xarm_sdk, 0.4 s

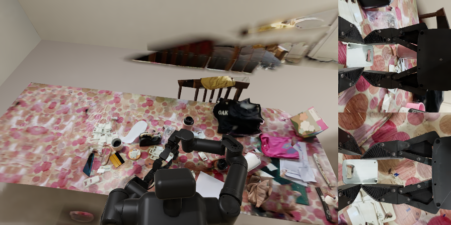R 399 -9 85, -7 5 -100, 57 82 0, 54. L 375 6 85, 74 -51 -43, -57 -82 0, 45. Camera -97 33 1333, 57 -3 -82, 0 -100 3
right.set_servo_cartesian([398.7, -8.9, 85.4, 179.8, -5.1, 145.0])
right.set_gripper_position(423)
left.set_servo_cartesian([375.1, 6.1, 85.5, -179.9, -64.8, -34.8])
left.set_gripper_position(354)

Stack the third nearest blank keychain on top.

right.set_servo_cartesian([402.9, -12.3, 88.8, 179.9, -5.1, 145.0])
right.set_gripper_position(467)
left.set_servo_cartesian([372.3, 9.4, 84.8, -179.6, -64.8, -35.0])
left.set_gripper_position(249)
